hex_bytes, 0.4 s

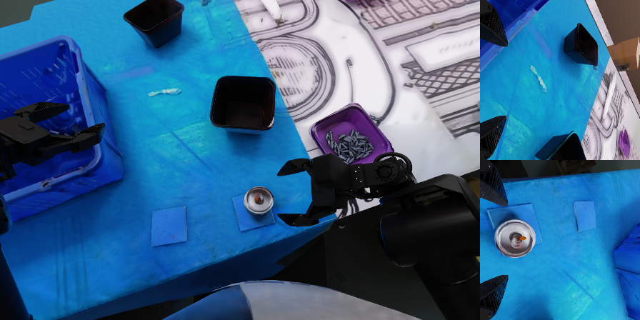R 59 547 97, -71 71 3, 5 1 100, 92. L -376 428 268, 28 60 75, 89 14 -44, 92. Camera 649, -5 94 33, 100 6 0

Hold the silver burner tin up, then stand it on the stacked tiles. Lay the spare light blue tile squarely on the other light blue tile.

8008008008008008000007F19BF94E85F851879000
